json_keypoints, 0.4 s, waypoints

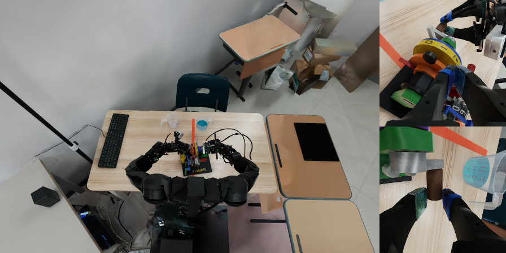R 384 -101 81, 54 46 -71, 74 14 65, 16. L 327 22 157, 29 -83 -48, -64 -54 55, 0. Camera -172 31 1268, 50 0 -87, 3 -100 2
{"right": {"points": [319.9, -155.7, 166.3, 370.9, -103.6, 69.2, 397.8, -98.5, 92.9]}, "left": {"points": [292.4, 121.4, 213.9, 320.7, 16.3, 162.4, 333.4, 27.0, 151.3]}}

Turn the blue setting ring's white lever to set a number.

{"right": {"points": [319.8, -155.8, 166.1, 376.9, -102.4, 74.5, 391.8, -99.7, 87.6]}, "left": {"points": [339.5, 104.3, 212.7, 377.0, 1.4, 162.6, 385.9, 13.2, 149.1]}}
